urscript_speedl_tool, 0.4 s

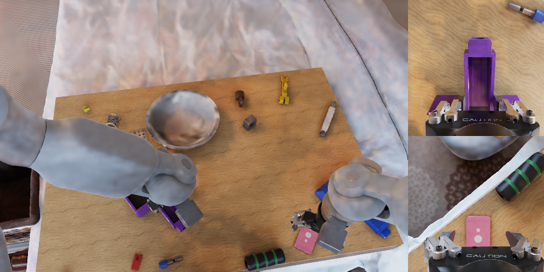R 269 835 217, -1 100 -1, -86 0 51, 81. L -109 845 316, -17 96 21, -77 0 -64, 42. Camera 977, 0 85 53, 100 0 0

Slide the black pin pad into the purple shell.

speedl(in_tool([0.000, 0.000, 0.000, 0.00, 0.00, -0.02]), a=5) # right
rq_move(47) # right
speedl(in_tool([0.000, 0.000, 0.000, 0.00, 0.00, 0.00]), a=5) # left
rq_move(177) # left
